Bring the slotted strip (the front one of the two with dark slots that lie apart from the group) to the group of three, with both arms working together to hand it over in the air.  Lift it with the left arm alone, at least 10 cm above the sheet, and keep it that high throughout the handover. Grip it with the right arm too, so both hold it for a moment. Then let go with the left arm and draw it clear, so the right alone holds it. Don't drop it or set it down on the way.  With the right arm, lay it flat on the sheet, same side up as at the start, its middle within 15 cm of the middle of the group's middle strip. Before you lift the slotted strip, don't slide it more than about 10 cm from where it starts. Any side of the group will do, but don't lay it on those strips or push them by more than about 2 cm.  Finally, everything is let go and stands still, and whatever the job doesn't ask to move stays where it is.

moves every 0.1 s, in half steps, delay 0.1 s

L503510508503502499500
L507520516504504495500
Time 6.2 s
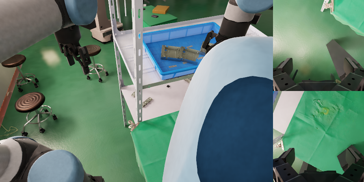C542 R574581373501600502574501433085 L448583371501600501576500435085

L518550535510510491500
L526580553514516486500
L540618580520524478500
L549648599524530471500
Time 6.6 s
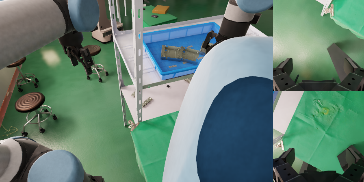C542 R574581373501600502574501433085 L451588376506600506572500431085

L556670614526534465500
L560682620528538462500
L562688623527538459500
L563692624525538458500
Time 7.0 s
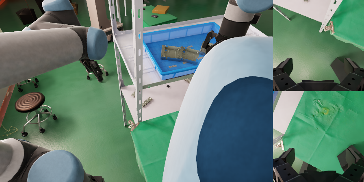C542 R574581373501600502574501433085 L458608391522596515562498421085

L563692624523538457500
L563694624524538456500
L564694622522538455500
L564694622520536454500
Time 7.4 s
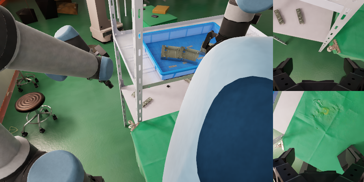C542 R574581373501600502574501433085 L467630407542589520548497412085

L565694620518536453500
L566692622516534453500
L567692621514534454500
L569692621513532456500
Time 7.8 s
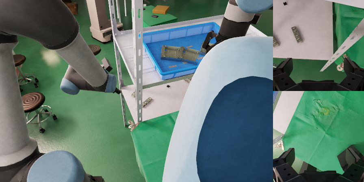C542 R574581373501600502574501433085 L475652423561577518533496406085

L571690620511530455500
L574690619510528457500
L577690616510524459500
L582690614509522461500
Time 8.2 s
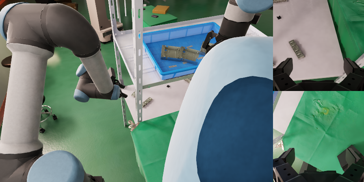C542 R574581373501600502574501433085 L484674438576564513520496402085

L588690610509514465500
L595688608509508467500
L594672595508502473500
L593658581508496480500
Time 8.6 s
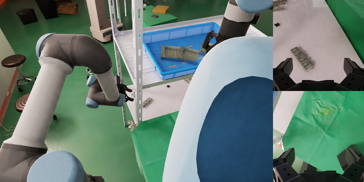C542 R574581373501600502574501433085 L495696452585552511514498401085

L576624560508494486500
L561596541506494491500
L540564524502496494500
L525540512
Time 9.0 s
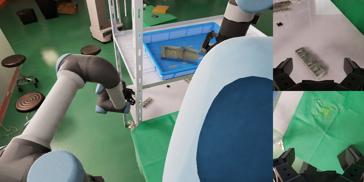C542 R574581373501600502574501433085 L504710460587546515517500401085

L514526503
L507516498
L505512498
L503508497
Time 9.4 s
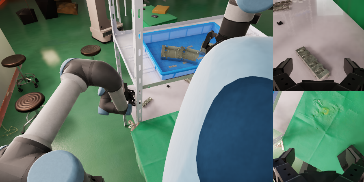C542 R574581373501600502574501433085 L505712461588545515517500401085

L501504496
hold
hold
hold
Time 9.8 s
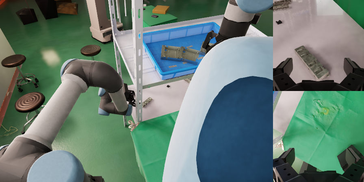C542 R574581373501600502574501433085 L506713460588546515517499401085

hold
L505506504
L512512507
L530530516502498501500
L549548523501496503500
L551558524501494503500
L550562522501494503500
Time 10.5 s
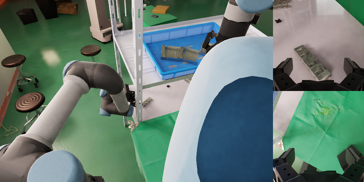C542 R574581373501600502574501433085 L509717462587546516518500402085

L537556515
L528548511
L517534507
L509520504
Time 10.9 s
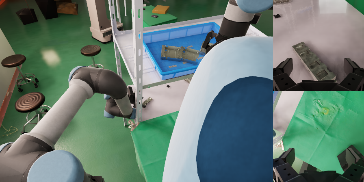C542 R574581373501600502574501433085 L514723464587547518520500402085

L505512504
L503506503
L501502503
hold
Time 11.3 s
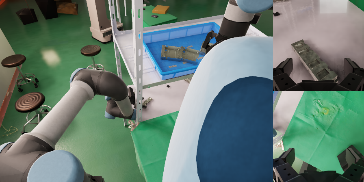C542 R574581373501600502574501433085 L514725464587547518520500402085

hold
hold
L502500501500500500460
L504500501500500500460
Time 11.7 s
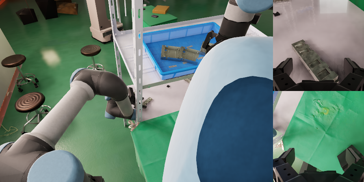C542 R574581373501600502574501433085 L514725464587547518520500402085

L502500501500500500460
hold
L500500500500500500460
L500500500500500500460
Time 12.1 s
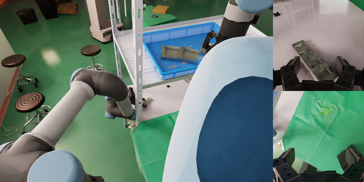C542 R574581373501600502574501433085 L515725464587547518520500402047

L500502500499500502460
L500502500499500502460
L500500500499500502460
L501500498500500500470
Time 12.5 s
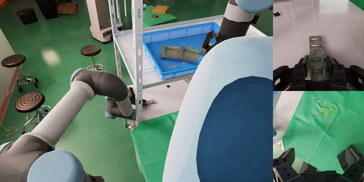C542 R574581373501600502574501433085 L515725464586547518520500402030

R494508500500492500500 L494486498498500499470
R489516500502486501500 L491472496498500499470
R472538500503466503500 L470438488499502497490
R457560500505448504500 L453404482500506496490
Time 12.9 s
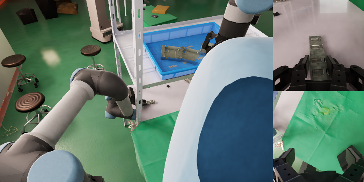C542 R574582373500600502576501436085 L514724464586547517520500402030

R442578501506430507500 L418370462498510493490
R431592501505418508500 L389348444499512491490
R425600501505412508500 L364342419498512495490
R422604502505408510500 L350340401498510499490
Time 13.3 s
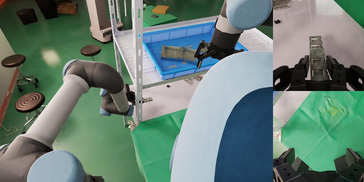C542 R567592373497600504592504460085 L504710459588545513516498401030

R420608501505406510500 L342350382499506504490
R418610500504404512500 L339358368497504507490
R419610498504404512500 L338368353498502510490
R417612498502404511500 L340376343497502512490
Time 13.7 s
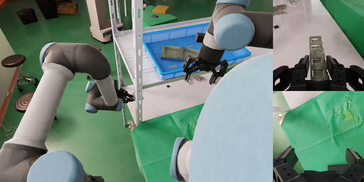C542 R558604373491600503600509498085 L486693445587547510513497401030

R418612496502404511500 L350384330499502514490
R418612496500404511500 L358390320499504514490
R419614494501402509500 L384398302499508514490
R419616494501402509500 L409404288499512513490
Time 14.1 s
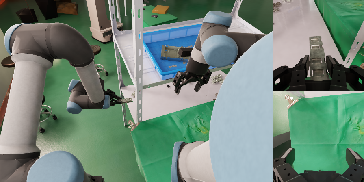C542 R548618373486599499592514536085 L468680425585553508512497401030

R417618491503402510500 L466418280499518508490
R418620490503404510500 L514430278500524504490
R418626485507404509500 L577450292501528498490
R417630481512404509500 L624468310503530493490
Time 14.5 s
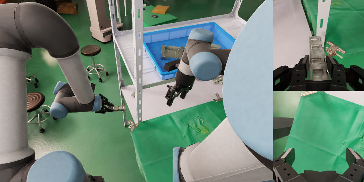C542 R539632373484598494570516570085 L465671399583556501504496400030

R420634473521410512500 L664484334504532489490
R422636468526414515500 L688496354506532485490
R433624463532428517500 L687504378504530484490
R442612460536440518500 L681508395504526484490
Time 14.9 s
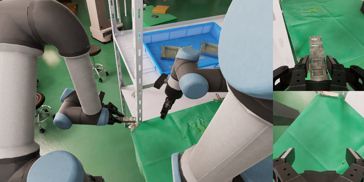C542 R530648370481598496539512591085 L485670380585552491491498400030

R458586464530456516500 L646508417501522487490
R469562471525468514500 L615506437500516489490
R480538479516480508500 L574504458500510494490
R488522487510488506500 L542502474500506496490
